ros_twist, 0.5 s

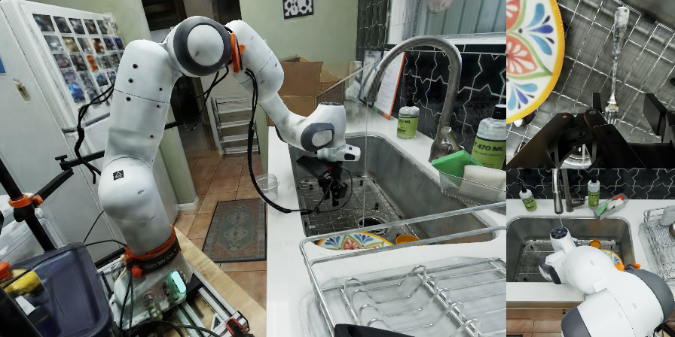R 561 -170 135, -1 0 -100, 35 94 -1, 46. Camera -93 -593 659, 55 71 -43, 74 -66 -14

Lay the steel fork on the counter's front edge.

twist: {linear: {x: 0.059, y: -0.016, z: -0.101}, angular: {x: 0.05, y: 0.11, z: -0.04}}
gripper: {position: 0.046}
